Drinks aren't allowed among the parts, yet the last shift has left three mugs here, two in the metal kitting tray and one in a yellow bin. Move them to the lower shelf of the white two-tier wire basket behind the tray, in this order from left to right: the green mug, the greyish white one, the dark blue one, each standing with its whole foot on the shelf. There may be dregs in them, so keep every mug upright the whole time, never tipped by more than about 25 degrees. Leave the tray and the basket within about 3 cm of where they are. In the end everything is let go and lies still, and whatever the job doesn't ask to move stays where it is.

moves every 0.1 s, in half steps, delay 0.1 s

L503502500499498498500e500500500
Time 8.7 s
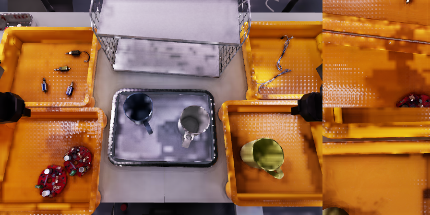C573 R595613280498599514600502497045e600573212 L408611277498600509599501513045e398567211

L512506503500492493500e502502503
L526512506499486486500e506506505
L540516508498478480500e509510509
L553520511494472475500e512512513
L562520514493466470500e514514517
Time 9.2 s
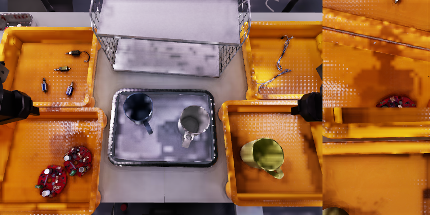C573 R595613280498599514600502497045e600573212 L415614278510599507595488529045e400569213

L570520516490462465500e514514517
L579518517486458463500e517514520
L583512519482456461500e518516522
L588508520478454459500e521516522
L588504520474454460500e521516522
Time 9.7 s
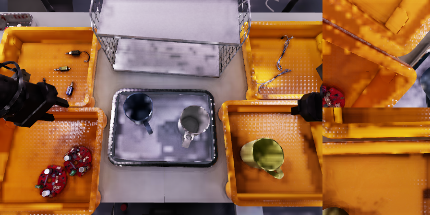C573 R595613280498599514600502497045e600573212 L433618282538592504571468562045e403572217

L588498520471456459500e521516522
L586492520469456461500e522514521
L581490520466458463500e521514519
L574486518465462466500e521512522
L567484518465468468500e520510520
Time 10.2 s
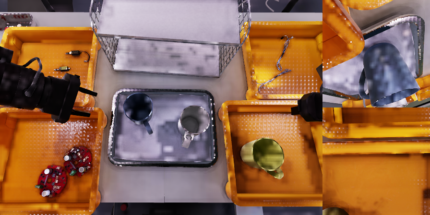C573 R595613280498599514600502497045e600573212 L457616287569572501523476594045e409576222

L559484517467472472500e517508520
L549484517471476477500e514506517
L539486514476482480500e512506513
L530490511482486486500e510504510
L517494507489492491500e506502505
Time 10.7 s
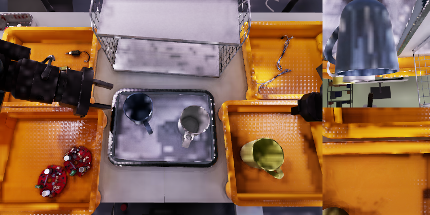C573 R595613280498599514600502497045e600573212 L468613290581558500502497600045e412578226

L507498503495498496500e502502503
hold
hold
hold
hold
L512502503500500500489
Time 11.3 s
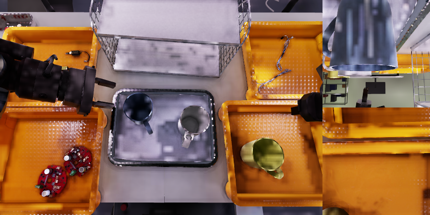C573 R595613280498599514600502497045e600573212 L469613291583556500500500600045e413578227

L521506509500500500489
L523506511500500500493
L523506511
L525508511
L521508509
